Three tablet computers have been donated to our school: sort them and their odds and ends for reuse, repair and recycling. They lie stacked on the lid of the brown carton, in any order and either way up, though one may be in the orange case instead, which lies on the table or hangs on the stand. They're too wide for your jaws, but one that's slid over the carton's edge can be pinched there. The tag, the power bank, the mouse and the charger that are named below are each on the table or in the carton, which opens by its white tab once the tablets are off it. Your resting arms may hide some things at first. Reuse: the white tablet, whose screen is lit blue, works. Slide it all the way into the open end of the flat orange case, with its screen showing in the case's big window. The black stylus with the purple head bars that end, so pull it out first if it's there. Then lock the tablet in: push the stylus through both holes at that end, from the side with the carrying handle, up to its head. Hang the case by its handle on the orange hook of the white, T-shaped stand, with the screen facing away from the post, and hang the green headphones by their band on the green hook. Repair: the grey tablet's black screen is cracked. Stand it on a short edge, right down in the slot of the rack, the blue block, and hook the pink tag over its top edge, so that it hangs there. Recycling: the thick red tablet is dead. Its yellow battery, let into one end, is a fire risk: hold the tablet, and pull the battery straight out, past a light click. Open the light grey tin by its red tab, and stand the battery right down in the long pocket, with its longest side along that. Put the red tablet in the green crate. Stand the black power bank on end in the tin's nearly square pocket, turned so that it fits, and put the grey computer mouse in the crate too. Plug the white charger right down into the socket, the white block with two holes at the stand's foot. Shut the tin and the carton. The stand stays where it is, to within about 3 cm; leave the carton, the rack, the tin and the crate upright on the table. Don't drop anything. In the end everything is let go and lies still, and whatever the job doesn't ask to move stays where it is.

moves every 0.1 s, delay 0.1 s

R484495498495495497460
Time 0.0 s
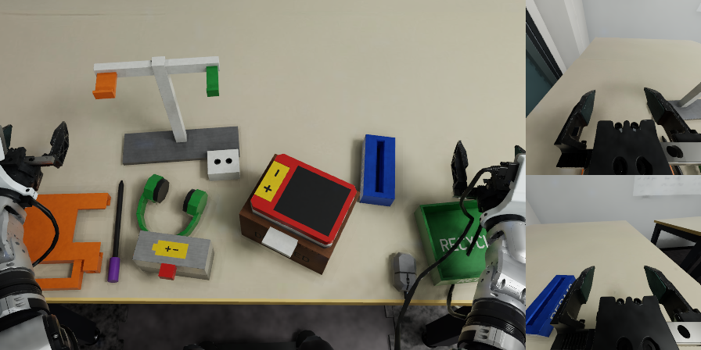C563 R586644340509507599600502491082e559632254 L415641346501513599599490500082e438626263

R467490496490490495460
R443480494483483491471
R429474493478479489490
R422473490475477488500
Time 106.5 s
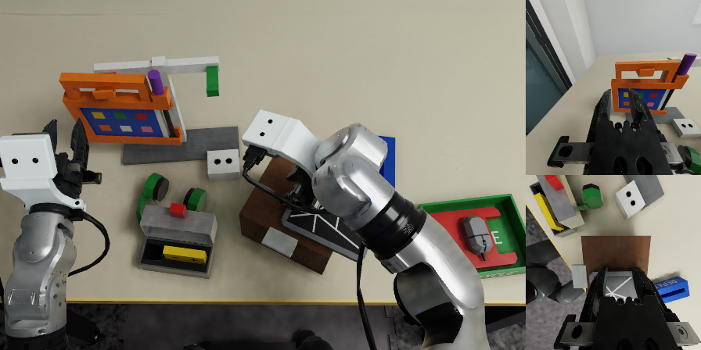C563 R510645320466592519546499589039e546610278 L436623336493500600600500507028e440639248

R510479500500502503500
R527486495500502505500
R549486491502503508500
R556481489504502511500e553494470
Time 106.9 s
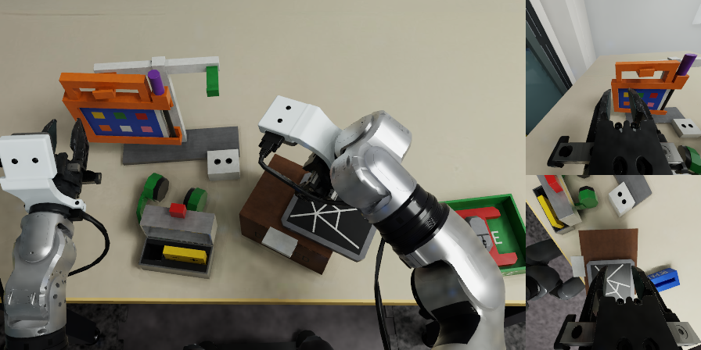C563 R520639320465591521550499587039e553607274 L436623336493501600600500507028e440639248

R557483485515499506500e557501457
R549487481525495500500
R529493480534491492500
R516491485540490486500
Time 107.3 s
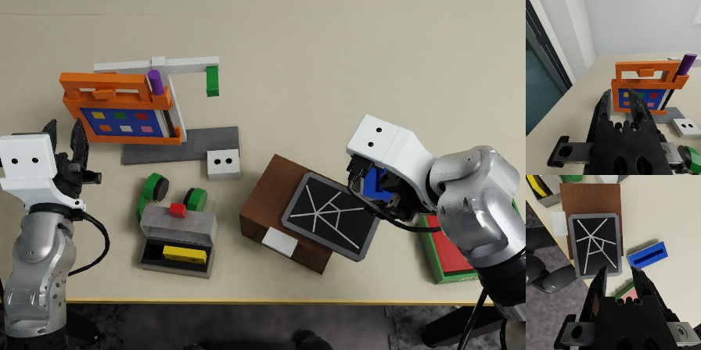C563 R542639313466586539550481585039e570610259 L436623336493501600600500507028e440639248

R505491488543490483500
R507491489545492481500
R508491490545493480500
R508490490545492479500
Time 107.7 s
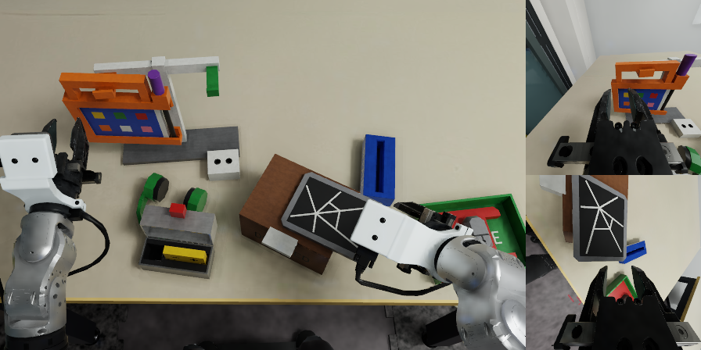C563 R545642306476567570533438571039e576617238 L436623336493501600600500507028e440639248

R507491489545491478500
R507494487544491478500
R497499491543492479500
R489509492541493481500
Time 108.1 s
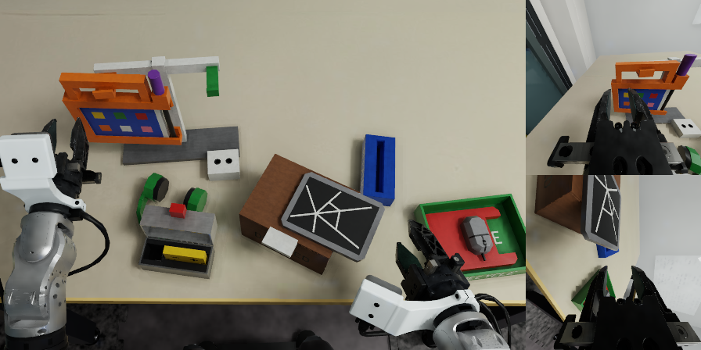C563 R548640303482528594509405530039e574621221 L436623336493501600600500507028e440639248

R474516501529495489500
R466522507516496495500
R469518508506497500500
R481518503501499500500
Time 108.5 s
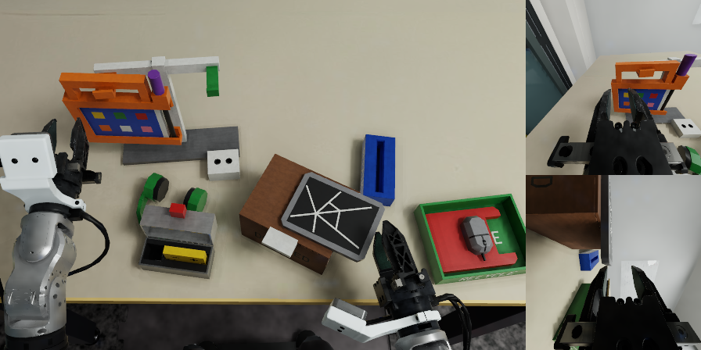C563 R537643307478499598501400499039e567630222 L436623336493501600600500507028e440639248

R491513497
R497509496
R500507495
R500506495
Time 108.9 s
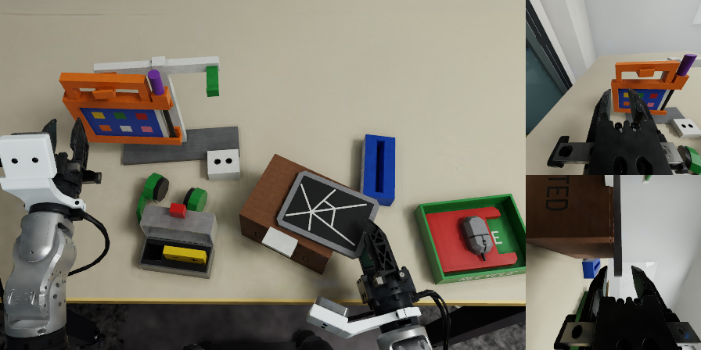C563 R536645307477499597500400499039e565633223 L436623336493501600600500507028e440639248

R500506496
R500505496
R500504497
R501503497
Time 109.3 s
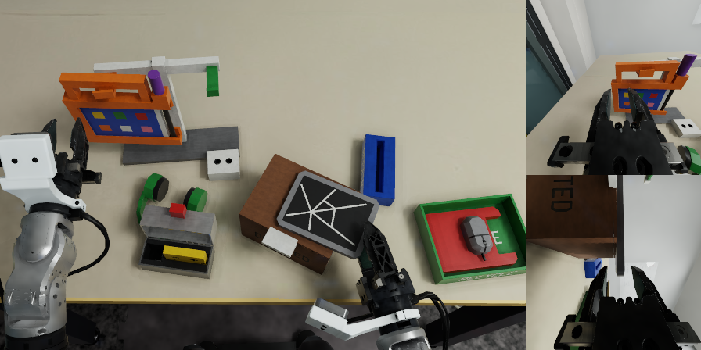C563 R536646306478500597501400500039e565633223 L436623336493501600600500507028e440639248

R500501498
hold
hold
hold
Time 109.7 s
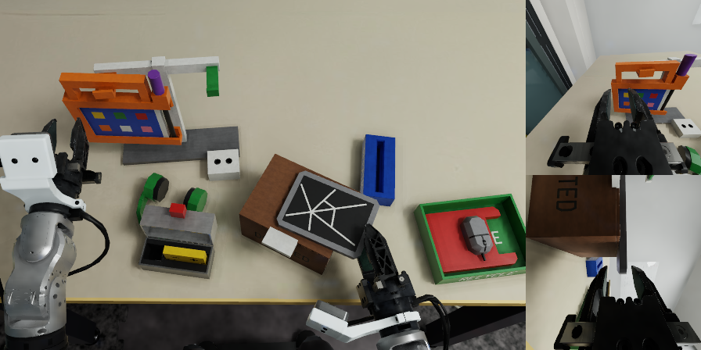C563 R536646306478501598501400501039e565633222 L436623336493501600600500507028e440639248

R498499503500499500485
R497499506500498500485
R497500507500498500490
R498502507499498500500
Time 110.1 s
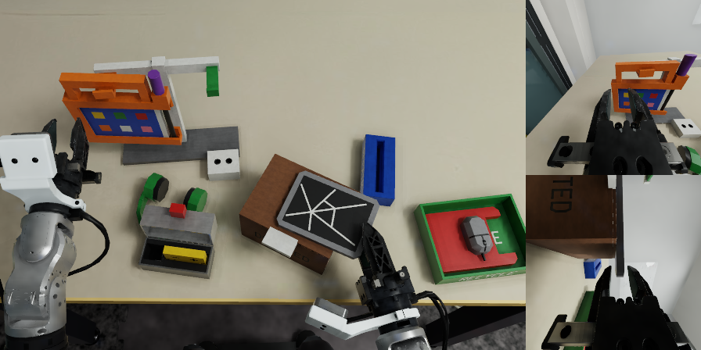C563 R535645307477499597500400499025e565633224 L436623336493501600600500507028e440639248

R498503507
R498502507499498500500
R500503505499499500475
R500503502499499500475
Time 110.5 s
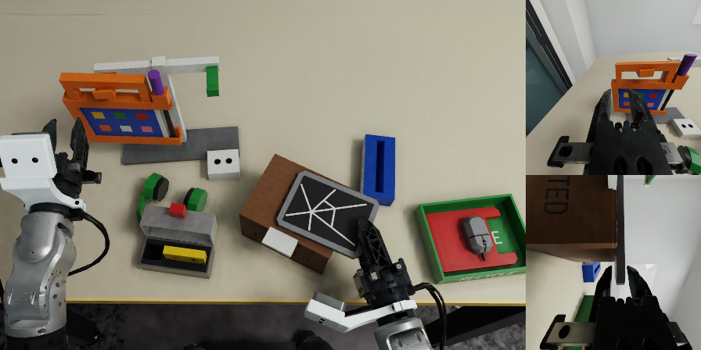C563 R534645309475499597499400499012e565633226 L436623336493501600600500507028e440639248

R501502501499500501488
R501500501499500501493
R501500501499500501493
R501500501500500500493
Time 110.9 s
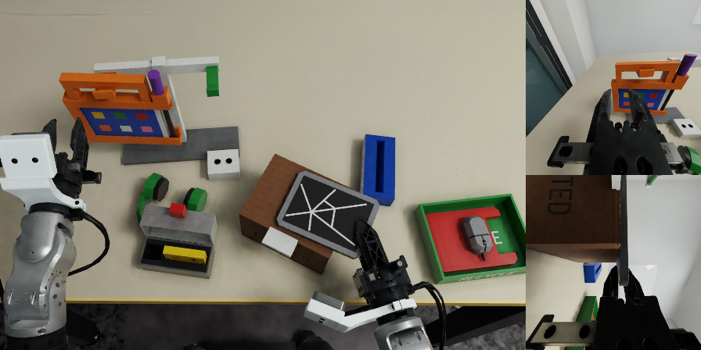C563 R534646309475500597500400500008e565633226 L436623336493501600600500507028e440639248

hold
hold
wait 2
R501491501 L512505490501508501528
R501482500 L524510481502515501528
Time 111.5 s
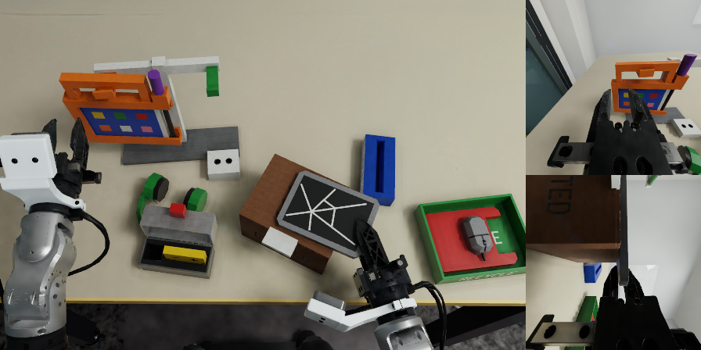C563 R534646309474501597499400501008e566633226 L436623335494501600600500506039e439639245

R500474500 L541514467503525502516
R500470500 L553515460504532502500
R504470510497500493493 L560516454505536503500
R507469519492499486493 L561516453505537502500
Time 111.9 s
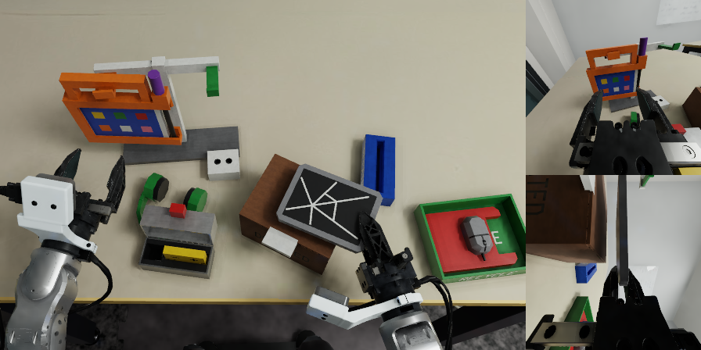C563 R534638310473504596497400503008e569629229 L452630322528499596596503472055e438641235

R512460532486498475493 L561517452505537502500
R515455538482498469493 L560519452504536503500
R519453541480499465493 L560523453503534503500
R520458540479499465493 L559529455501531503500
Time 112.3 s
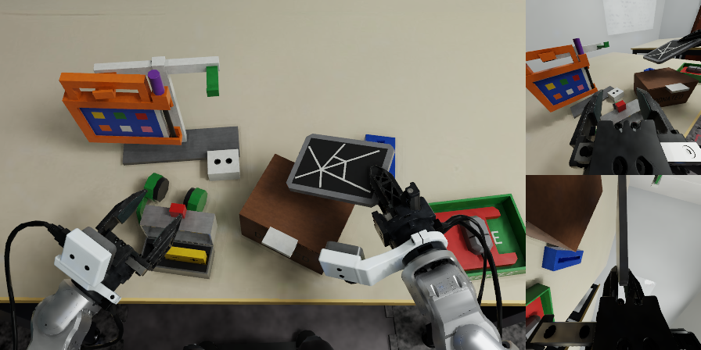C563 R537622323474529592460410517008e574617244 L473636307566496575575508435055e439641228

R523475536479499464493 L560535462497525500500
R523490531480497462493 L561540467494519499500
R524509525483495460493 L554539475492513499500
R524518521486493459493 L546534481492509499500
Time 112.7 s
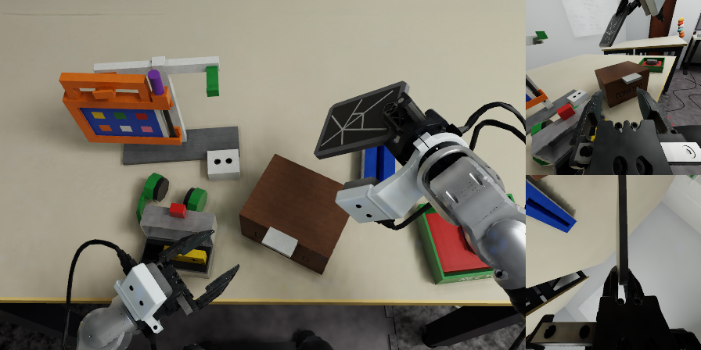C563 R541613335487554583425440527008e572602260 L493647296582497557557505418055e444644227

R524527517490490458493 L532525487494505499500
R523530514492488459493 L523518490495503499500
R520526511495489465493 L513511493497502500500
R516520510496491470493 L508506495
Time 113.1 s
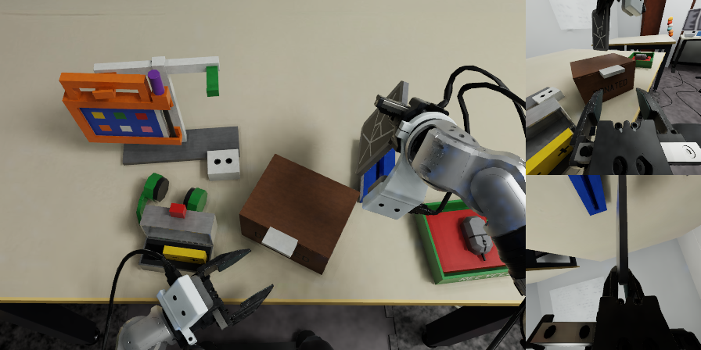C563 R546624339503566575403485518008e568599266 L501653294585500553553501415055e448646227

R511514508499495482493 L505503496
R508511506501499491493 L504503496
R506510505503501498493 L504502496
R503509505504502500493 L503502497
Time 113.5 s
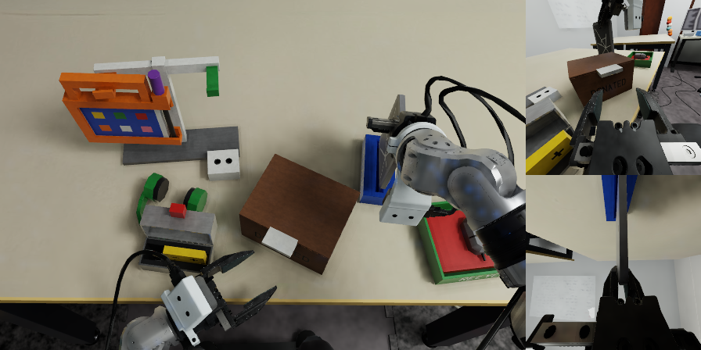C563 R549632340510567573401500513008e566600268 L502653294585500553553501415055e448646227

R501501506504501500493 L502502497
R500494506504501500493 L501502498
R501491506504501500493 L501502498
R502490506504501500493
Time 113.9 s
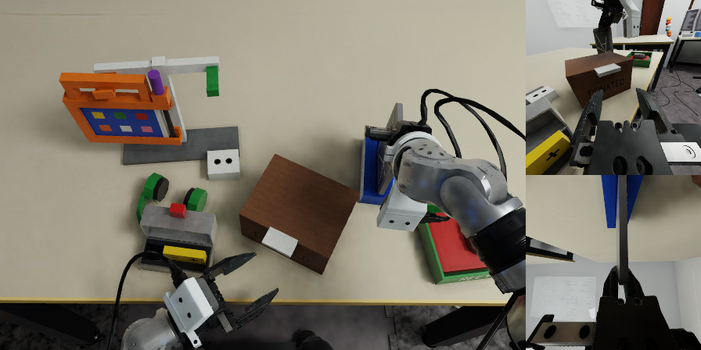C563 R549635340510567573401500513008e566601267 L502653293585500553553500415055e448646227

R502490505504501500493
R502491505503501500493
R502491504503501500493
R502493503
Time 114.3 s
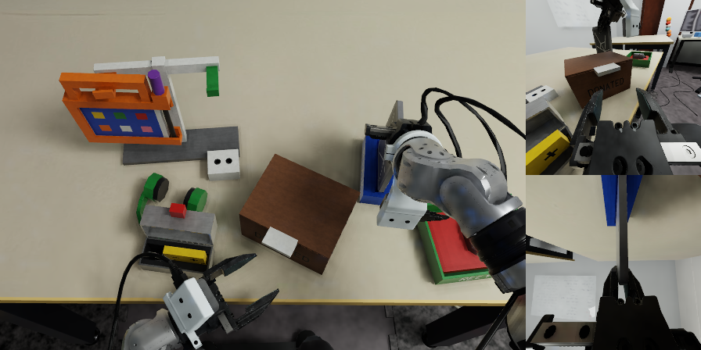C563 R549634340510566575401500513008e566601267 L502654293585500553553499415055e448646227

R501496502
R501497502
hold
hold
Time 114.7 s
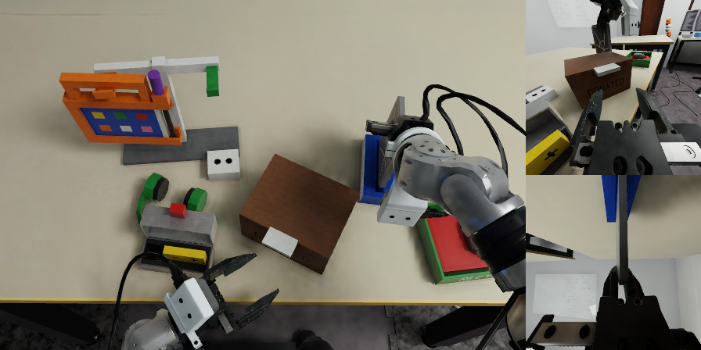C563 R549633341510565576401500513008e566601268 L502654293585500553553499415055e448646227

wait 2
R499502499
R499504499
R500505500501501500493
R500506499
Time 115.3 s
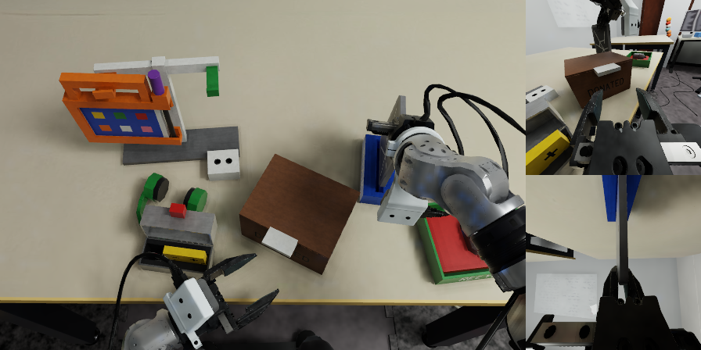C563 R550633341511564576401500514008e566601268 L502654293585500553553499415055e448646227

R499507499
R499507499
R499507499501500499493
R499508498
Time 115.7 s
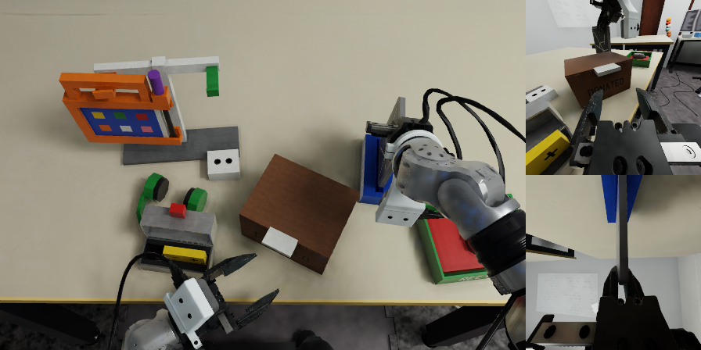C563 R550634341511563577401500515008e566602267 L502654293585500553553499415055e448646227

R499510498
R499511498
R499510499
R499511498
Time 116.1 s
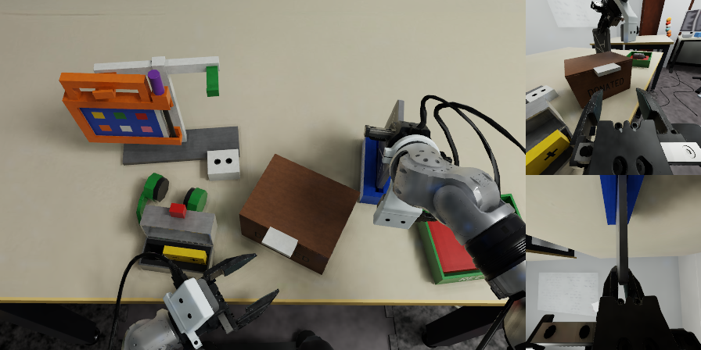C563 R549636341511562577401500515008e566603267 L502654293585500553553499415055e448646227

R500511498
R501510498
R500500500500500500493
hold
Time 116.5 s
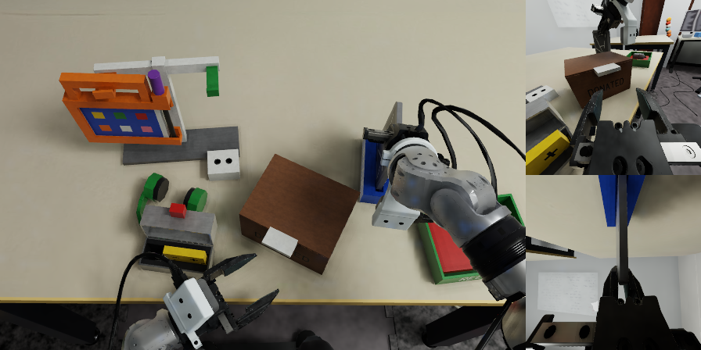C563 R549637342511561578401499515008e566604267 L502654293585500553553499415055e448646227

hold
R500502499
R500502499
R500503499498500500493
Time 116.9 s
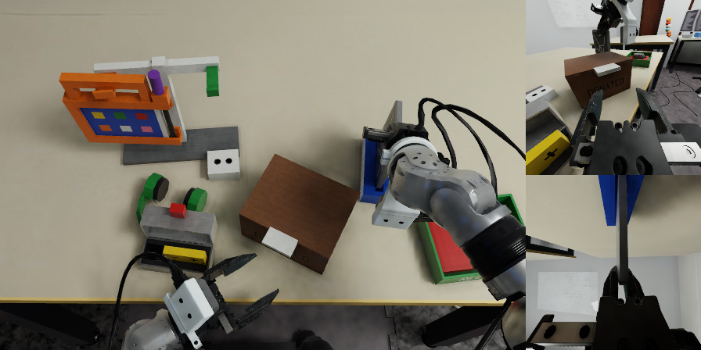C563 R549637342511561578401500515008e566604267 L502654293585500553553499415055e448646227

R499504498497499500493
R499507498497500500493
R499508498
R500508499
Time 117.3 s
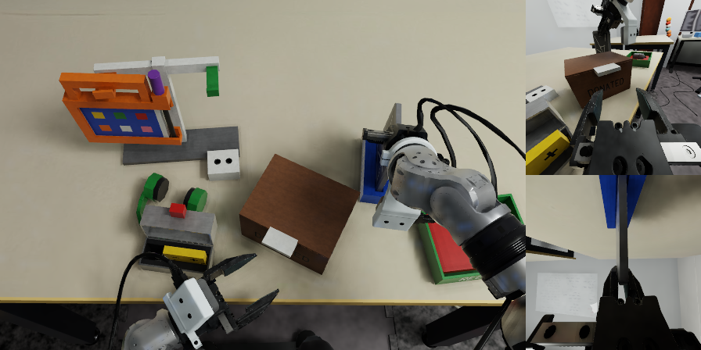C563 R549638341511563577401500514008e566604267 L502654293585500553553499415055e448646227

R500509499
R500510500
R500510500
R500511499
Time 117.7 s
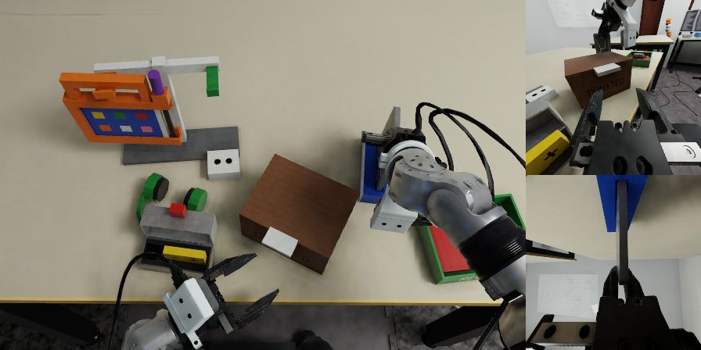C563 R549640341511564576401500515008e566605267 L502654293585500553553499415055e448646227

R500511499
R500510499
R500509499
R500500500500500500493
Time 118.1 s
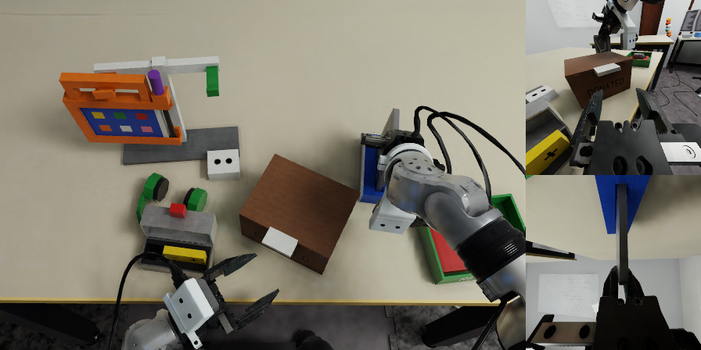C563 R549641341512563577401499515008e566606267 L502654293585500553553499415055e448646227

hold
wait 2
R501501500500500500522
R501501500500500500522
R500501500500500500517
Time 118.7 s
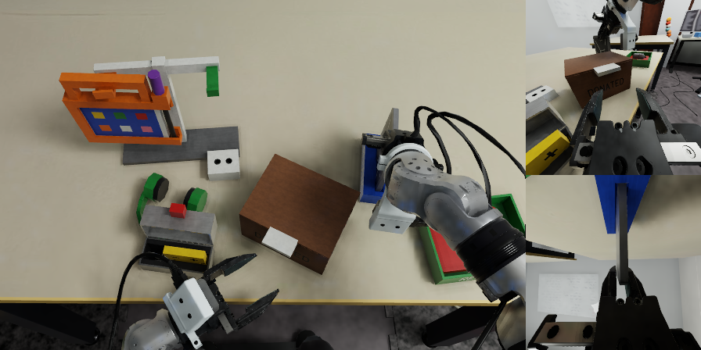C563 R549641341511563577401499515026e566606267 L502654293585500553553499415055e448646227

hold
hold
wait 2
R499495493
R498490487
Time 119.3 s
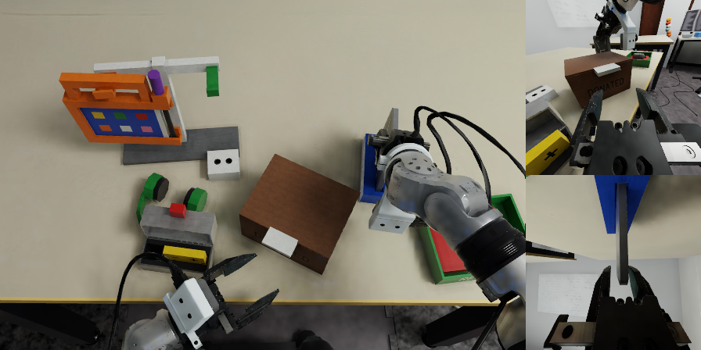C563 R550641341512563577401500516028e567605266 L502654293585500553553499415055e448646227

R500482479
R502478475
R512481478
R518487484
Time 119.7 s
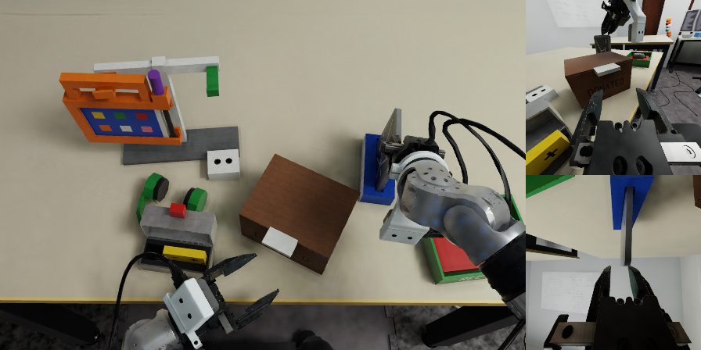C563 R554634333513562577401500517028e571601261 L502654293585500553553499415055e448646227

R517493491
R512496494
R504499497
R502500498
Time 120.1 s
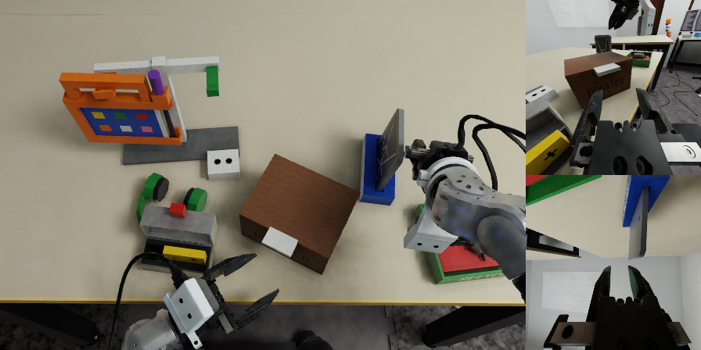C563 R558632332512562577401500516028e574599257 L502654293585500553553499415055e448646227

hold
hold
hold
hold
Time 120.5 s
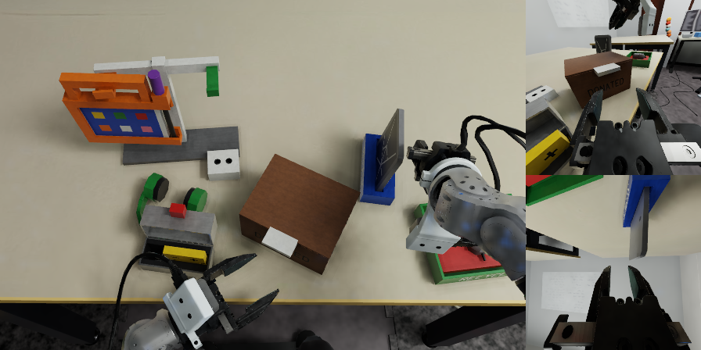C563 R558632332512563577401500516028e574599257 L502654293585500553553499415055e449646227

hold
L506499504
L513498508
L518498511
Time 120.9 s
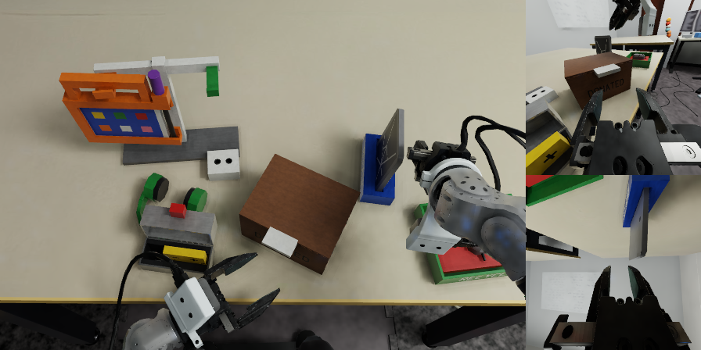C563 R558632331512563577401499516028e574599257 L504653294585499553553500415055e450646228

L519499512
L512493507
L506487503
L502474501499500503500
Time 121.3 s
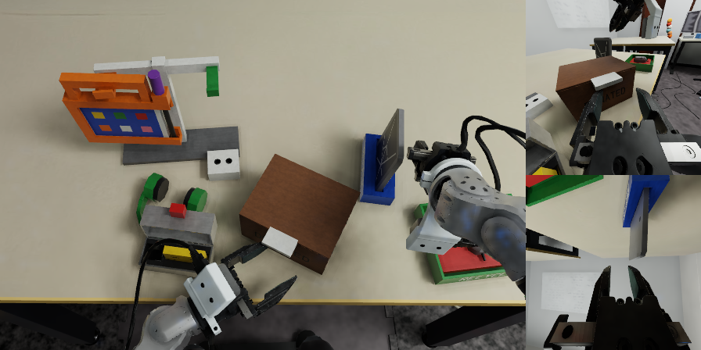C563 R558632331512563577401499516028e574599257 L509651297585501553553499415055e452647232

L502465502498500505500
L503459505497500505500
L504459507496500505500
L505463511496500505500
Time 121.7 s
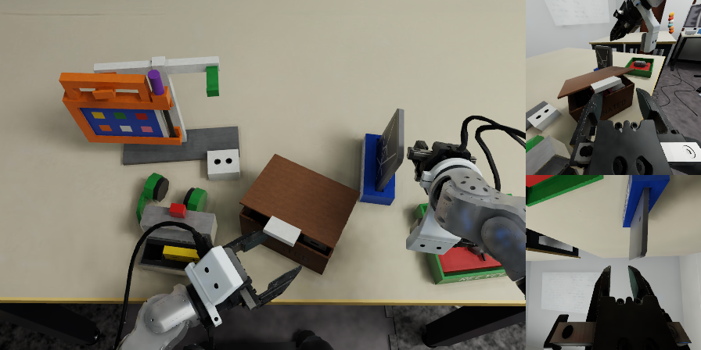C563 R558632331512563577401499516028e574599257 L510639299585507553553501415055e450646237

L506466513495500505500
L508469518495500505500
L509471520495500505500
L510476524495499506500
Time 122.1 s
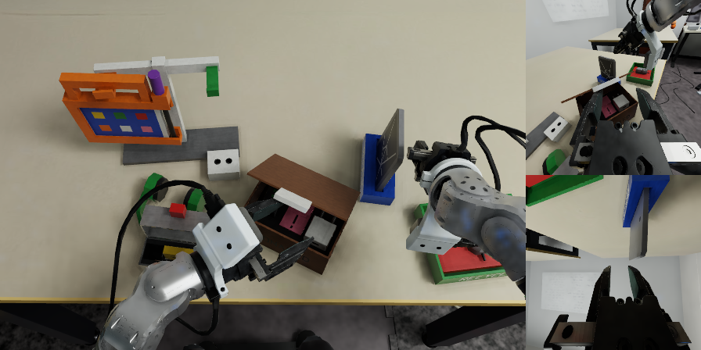C563 R558632331512563577401499516028e574599257 L514626305585514552552502415055e453642251

L511480527494498506500
L512485530493498507500
L513488532494499506500
L514492534494499506500
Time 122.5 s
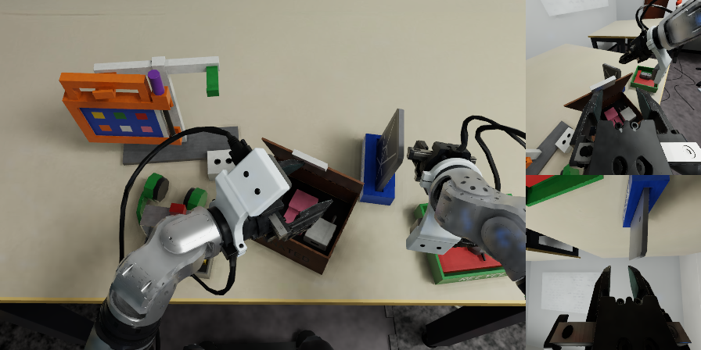C563 R558632331512563577401499516028e574599257 L518619314583523551552502415055e459634265

L515494536494498506500
L514497533496498505500
L512500529497498505500
L508501523498499503500
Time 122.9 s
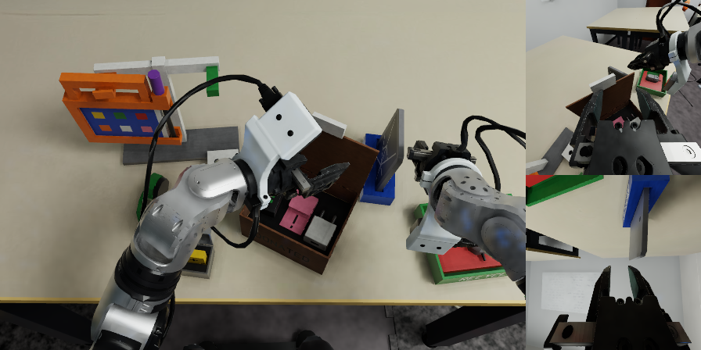C563 R558632331512563577401499516028e574599257 L524619324581531550553500415055e464625273

L507499519499499503500
L504497512
L502495507
L494491497
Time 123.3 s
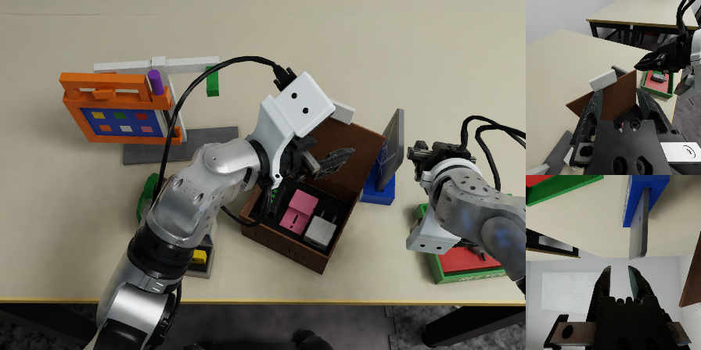C563 R558632331512563577401499516028e574599257 L525620329579535550553499415055e465622275

L487487491
L483483485
L481482484
L488485490
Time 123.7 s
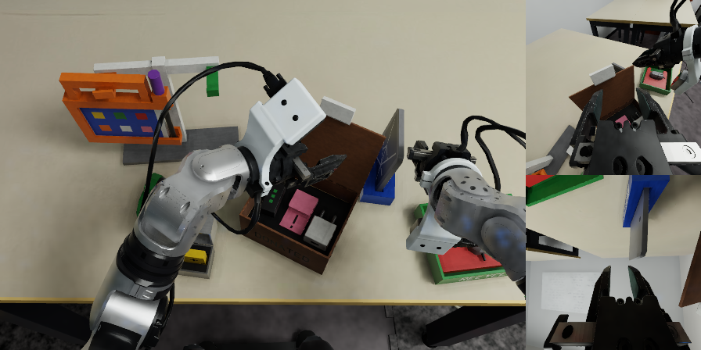C563 R558632331512563577401499516028e574599257 L521618324579535550553500415055e463623274

L493489496
L497492501
L498492502
L498493502
